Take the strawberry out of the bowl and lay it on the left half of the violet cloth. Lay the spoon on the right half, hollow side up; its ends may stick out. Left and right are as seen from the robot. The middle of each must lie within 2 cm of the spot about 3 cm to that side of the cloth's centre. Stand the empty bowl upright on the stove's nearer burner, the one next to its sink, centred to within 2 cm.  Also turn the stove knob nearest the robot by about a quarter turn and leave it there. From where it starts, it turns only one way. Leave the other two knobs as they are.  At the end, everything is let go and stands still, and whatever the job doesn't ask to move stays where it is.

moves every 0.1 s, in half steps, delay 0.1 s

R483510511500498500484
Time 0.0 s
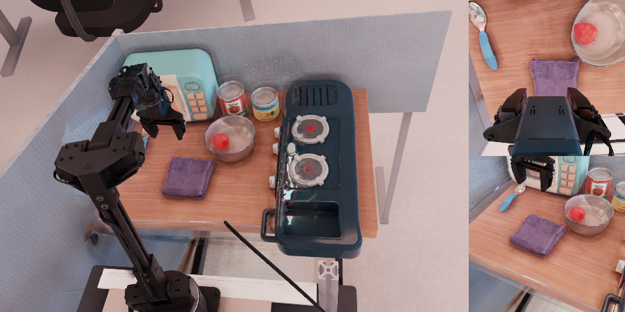C551 R436655391500600504403499524051

R468522521498498499484
R449530533498494499491
R440536539498492499500
R449532531498492499500
R447530531498492499500
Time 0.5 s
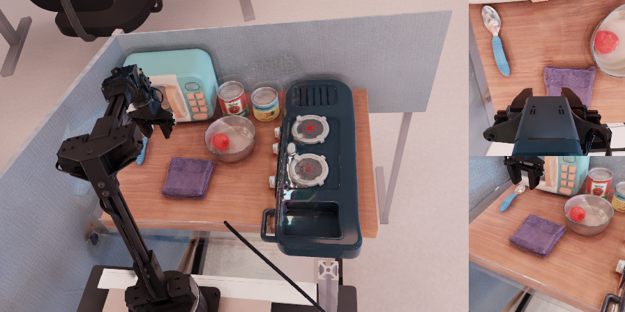C551 R428660396500600503402499520036

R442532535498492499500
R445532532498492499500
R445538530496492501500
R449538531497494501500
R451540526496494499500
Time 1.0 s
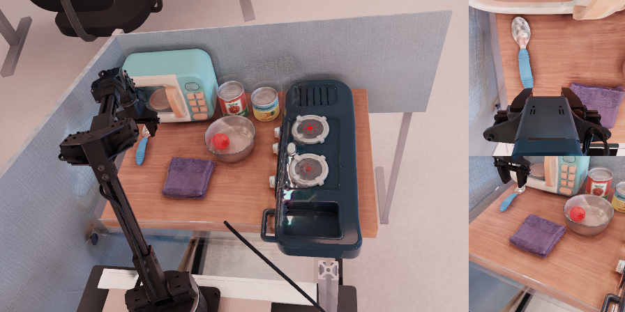C551 R417666405499600504401499514036

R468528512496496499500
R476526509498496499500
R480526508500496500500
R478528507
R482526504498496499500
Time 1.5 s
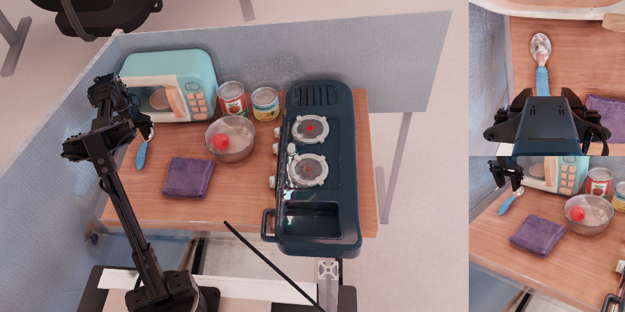C551 R410673408500600501401499511036

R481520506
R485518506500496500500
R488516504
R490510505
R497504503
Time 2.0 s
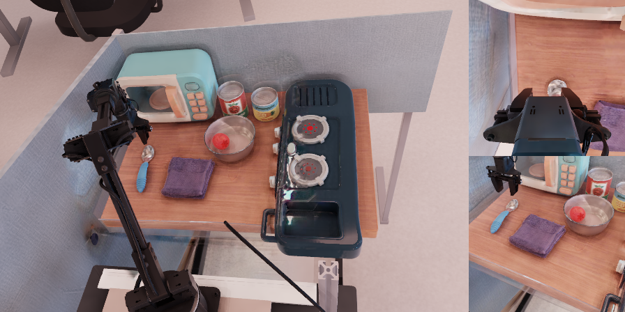C551 R408677409500600500400500509036

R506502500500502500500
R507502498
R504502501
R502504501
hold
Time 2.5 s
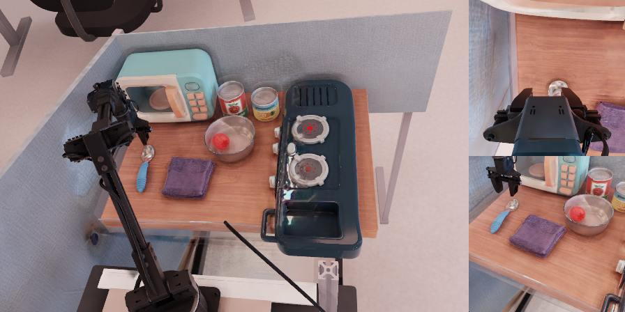C551 R408677409500600500400500509036

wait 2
R505500480
R505494460
R511490438498498499500
R510484440502496501500
R508488446500494500500
R503490467
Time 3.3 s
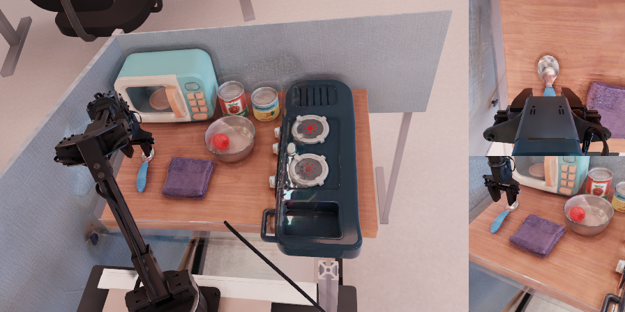C551 R411677398500600500400500508036

R498498474
R499504472502496501500
R497504472
R496504475500496500500
R496502482
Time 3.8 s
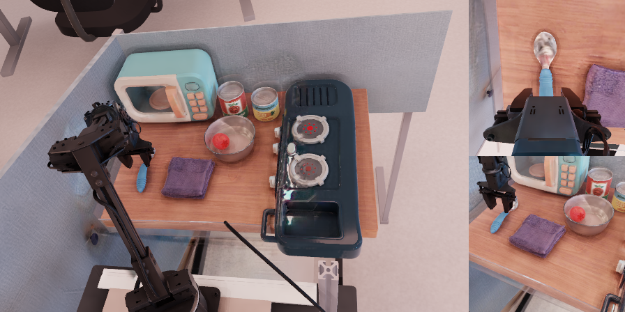C551 R412677391500600500400500506036

R496502482500496500500
R497502484
R498502489
R501500498
R502500505500502500500
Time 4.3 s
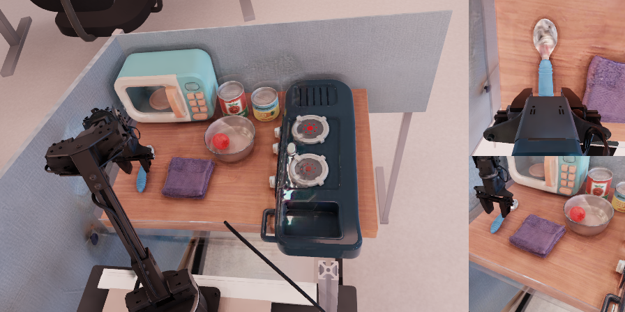C551 R412678388500600500400500504036

R502500505
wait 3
R500516500
R500528500
R503532499
R502530494
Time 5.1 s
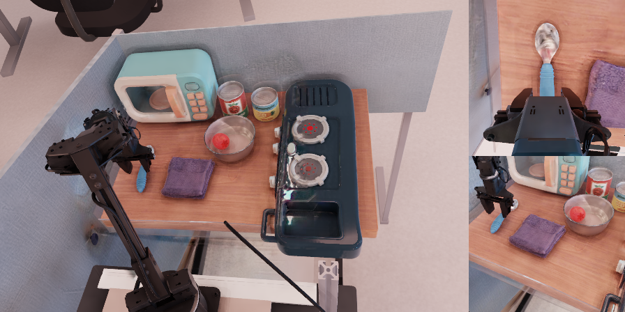C551 R411679389499600502400499504036

R501524496496500499500
R501522496
R501520496
R501514498
R500506500
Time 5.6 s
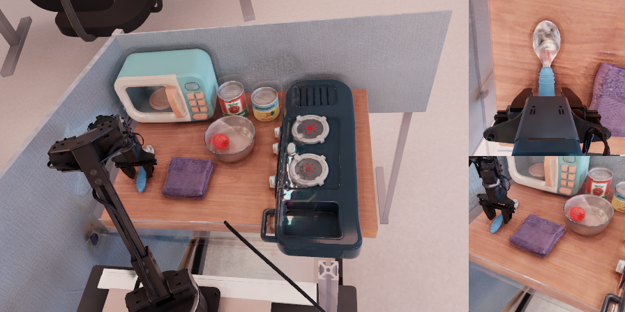C551 R412684389500600501400500504036

R499498502500500500500
hold
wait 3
R500502500500500500494
R500504500500500500494
R500504500500500500488
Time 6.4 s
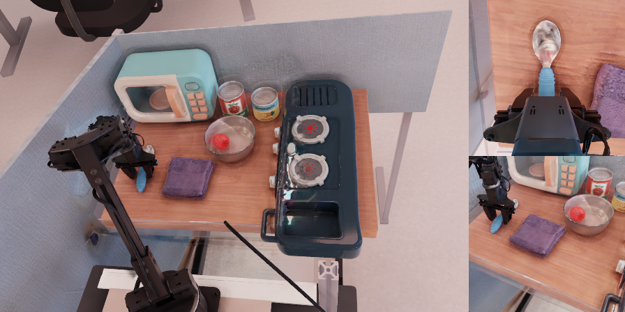C551 R412684389500600500400500504032

R500502500500500500488
R500502500500500500488
R500502500500500500488
R500502500500500500494
R500502500500500500494
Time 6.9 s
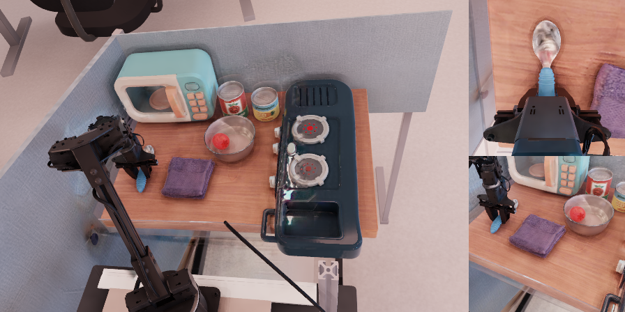C551 R412684389500600500400500504023

R504478493501500498494
R510454484499500497504
R532448481499498496500
R551452479502498494500
R560462478502498494500
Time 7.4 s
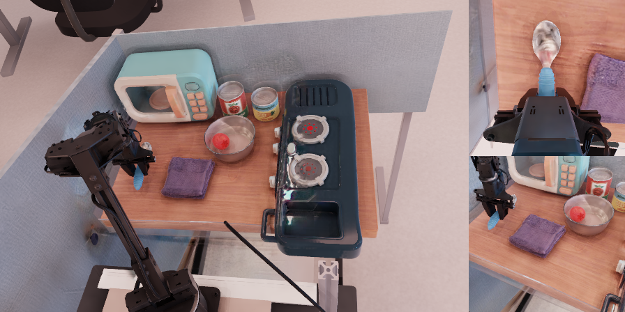C551 R413678386500600500400500503023

R572472482500500494500
R580480483501500492500
R580484483499500491500
R579490485500500494500
R580498483498500493500
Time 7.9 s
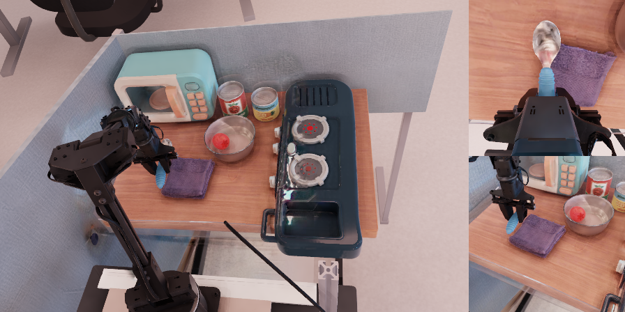C551 R429673382505600500400505501023

R577502484498500493500
R552500490
R534514493
R525526496
R525530494498500495500
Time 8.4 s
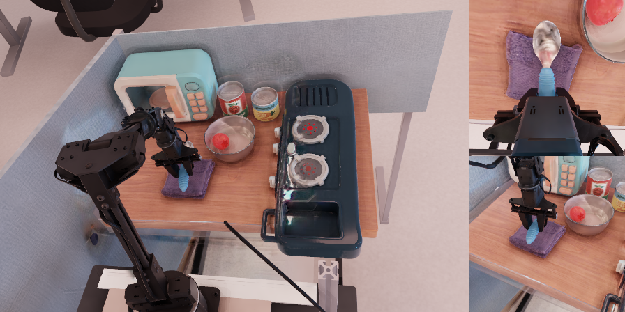C551 R441674379507600499400507501023

R523526493498500495500
R518522496
R516518495
R515516494
R515514494497498497500
